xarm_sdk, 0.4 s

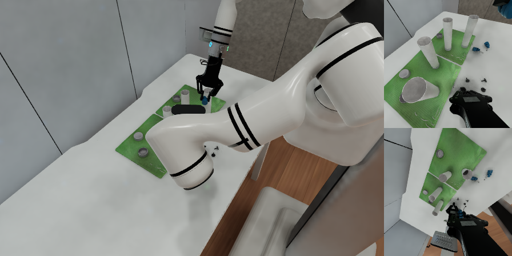R 341 -5 193, -1 44 -90, -83 -50 -23, 19. L 327 95 18, 23 -40 -88, -87 -50 0, 3. Camera 22 571 747, 37 -57 -73, -84 -54 0
right.set_servo_cartesian([341.1, -5.1, 192.5, -165.4, 22.1, -53.6])
right.set_gripper_position(265)
left.set_servo_cartesian([326.5, 94.8, 17.8, 180.0, -27.8, -60.1])
left.set_gripper_position(36)

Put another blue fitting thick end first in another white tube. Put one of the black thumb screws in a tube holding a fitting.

right.set_servo_cartesian([342.7, -7.1, 192.4, -154.0, 3.8, -6.0])
right.set_gripper_position(116)
left.set_servo_cartesian([326.8, 94.6, 21.7, 179.9, -27.8, -60.0])
left.set_gripper_position(0)
